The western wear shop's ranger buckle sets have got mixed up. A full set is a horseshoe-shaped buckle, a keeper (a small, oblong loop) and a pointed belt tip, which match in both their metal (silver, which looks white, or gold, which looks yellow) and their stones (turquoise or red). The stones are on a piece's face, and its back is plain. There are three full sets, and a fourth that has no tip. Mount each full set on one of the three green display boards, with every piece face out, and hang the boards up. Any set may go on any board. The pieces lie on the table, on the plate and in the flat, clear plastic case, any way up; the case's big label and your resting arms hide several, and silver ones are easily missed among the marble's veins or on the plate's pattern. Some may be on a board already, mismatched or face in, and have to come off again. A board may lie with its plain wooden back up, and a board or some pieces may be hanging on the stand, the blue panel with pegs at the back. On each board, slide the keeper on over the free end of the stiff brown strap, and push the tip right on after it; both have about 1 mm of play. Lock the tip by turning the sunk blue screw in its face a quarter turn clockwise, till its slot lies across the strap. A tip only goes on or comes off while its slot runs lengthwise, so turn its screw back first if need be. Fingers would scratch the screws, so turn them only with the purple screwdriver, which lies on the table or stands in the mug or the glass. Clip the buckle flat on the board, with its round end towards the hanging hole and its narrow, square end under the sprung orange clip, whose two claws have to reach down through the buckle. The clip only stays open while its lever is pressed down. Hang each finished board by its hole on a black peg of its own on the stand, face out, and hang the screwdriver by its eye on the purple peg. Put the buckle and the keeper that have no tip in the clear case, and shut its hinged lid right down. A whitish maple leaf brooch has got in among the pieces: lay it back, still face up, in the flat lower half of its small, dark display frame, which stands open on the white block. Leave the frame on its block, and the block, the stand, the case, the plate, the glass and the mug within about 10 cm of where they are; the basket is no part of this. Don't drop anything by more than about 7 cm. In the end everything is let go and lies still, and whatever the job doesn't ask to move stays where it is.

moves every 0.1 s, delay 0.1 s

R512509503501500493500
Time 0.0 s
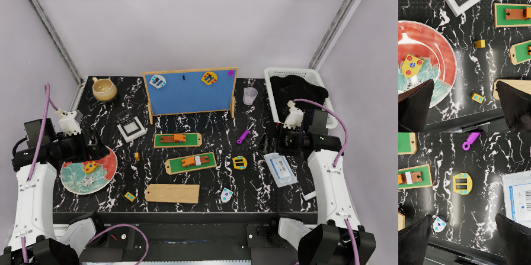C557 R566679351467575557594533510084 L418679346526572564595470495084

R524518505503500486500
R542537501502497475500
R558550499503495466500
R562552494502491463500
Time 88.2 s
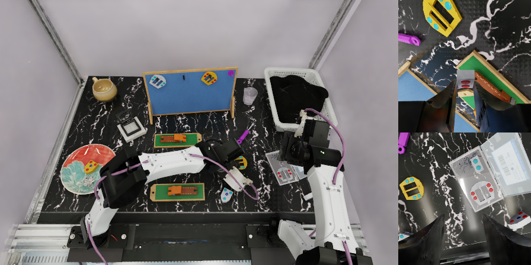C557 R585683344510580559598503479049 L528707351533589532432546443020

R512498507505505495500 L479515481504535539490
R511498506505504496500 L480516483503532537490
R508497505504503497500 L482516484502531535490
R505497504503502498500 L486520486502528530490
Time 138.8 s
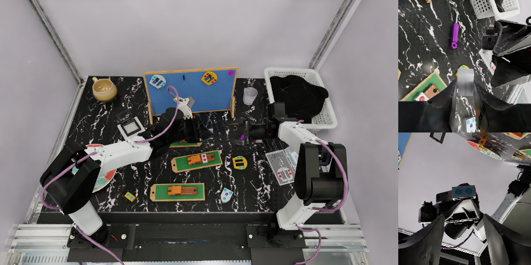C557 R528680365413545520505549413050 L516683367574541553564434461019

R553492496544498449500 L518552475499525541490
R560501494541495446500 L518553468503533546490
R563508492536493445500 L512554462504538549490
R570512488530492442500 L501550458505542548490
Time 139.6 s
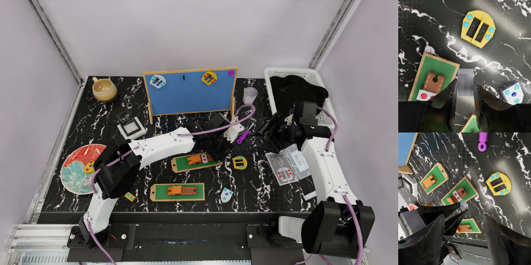C557 R561680358470578556570557457050 L530704351552583518550487414019

R586508464506488437500 L482523465502540530490
R569503469503489448500 L485521472501534525490
R552499475501489459500 L489520478502530520490
R533496487500492473500 L492522486501520514490
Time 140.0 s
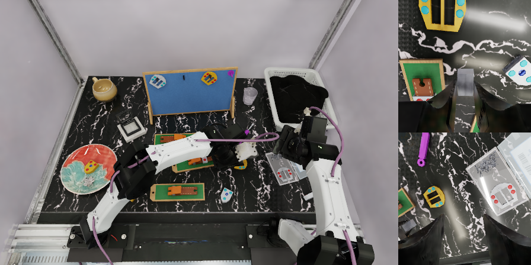C557 R581684348505580560594517470050 L530710343536593506516501401019

R522496494500495483500 L492525491500513509490
R515497498500498489500 L492523495499506507490
R512497499501500493500 L491523496499503506490
R510496500501501494500 L490522495498501506490
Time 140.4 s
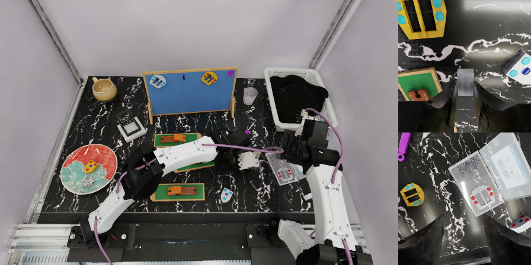C557 R585684346512579560597504477050 L531715341531595504502503400019

R509496500502502495500 L489521494497501506490
R508495500502501496500 L490516495497500506490
R505495501502501497500 L492513495497500505490
R503496502 L492511495497500505490
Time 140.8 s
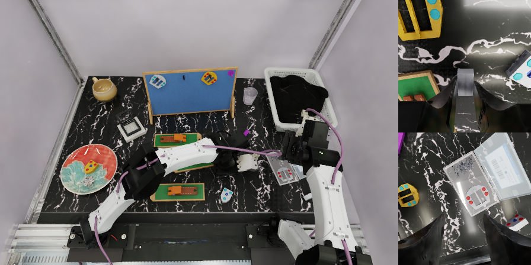C557 R587683345515579560597500476050 L530718341530595504501503400019

R501497503 L492511495497500505490
R500498503 L492510495497500505490
R499498503 L492510495497499505490
R499498503 L492509495498499504490
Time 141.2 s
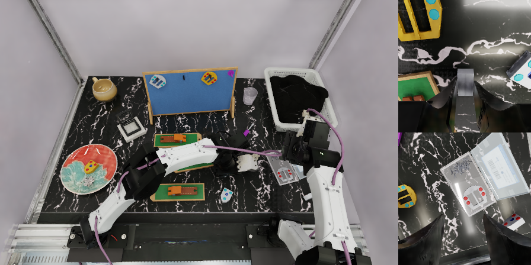C557 R588683345516578560597499475050 L530719341530595503501503400019

R499498503 L493505496498499504490
R499498502 L494502496498499503490
L494502496498499503490
L494502496499500503490
